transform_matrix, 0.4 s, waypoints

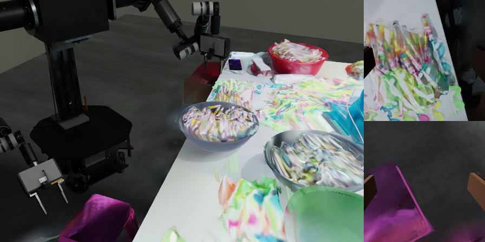R 701 -462 -58, 74 1 -67, 0 -100 -2, 74. L 629 433 208, 0 0 -100, -98 -21 0, 74. Base. Camera 1760 -776 917, -64 57 -52, 66 75 0
right matrix: 0.674 -0.004 0.739 0.701 -0.016 -1.000 0.008 -0.462 0.738 -0.017 -0.674 -0.058; gripper: 0.074
left matrix: 0.211 -0.977 0.002 0.629 -0.977 -0.211 0.001 0.433 -0.001 -0.003 -1.000 0.208; gripper: 0.074
base: 0.000 0.000 0.000

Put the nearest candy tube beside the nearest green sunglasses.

left matrix: 0.211 -0.977 0.001 0.629 -0.977 -0.211 0.001 0.433 -0.001 -0.001 -1.000 0.208
base: 0.019 -0.005 -0.027
